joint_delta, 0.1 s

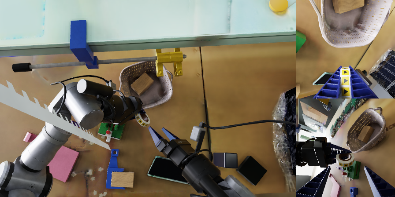R joints 4 -41 34 -140 -9 35 -13, 330 -31 181, 73 57 -37, 4 -58 -81, 79. L joints -43 34 -27 -98 67 83 14, 391 25 137, 10 -52 -85, 49 -72 50, 18. Camera 253 2 924, 24 0 -97, 0 -100 0

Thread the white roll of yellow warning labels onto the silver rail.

R500500500500500500500501 L498491501508509494512482
